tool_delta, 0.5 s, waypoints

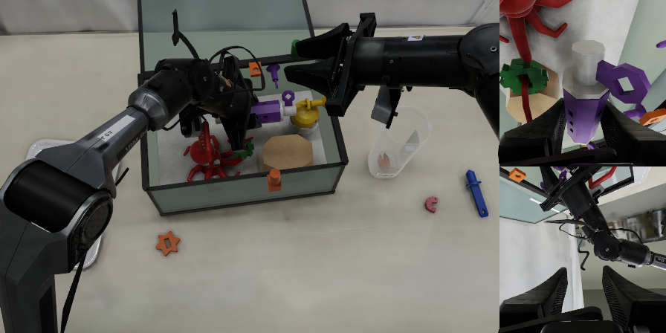R 61 493 366, -87 39 30, -37 -13 -92, 39. L -7 723 426, 42 87 25, -9 -24 97, 37. Camera 852, -1 92 40, 100 1 0

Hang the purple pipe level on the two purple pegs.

R500500500500500500501 L522517514492506500463
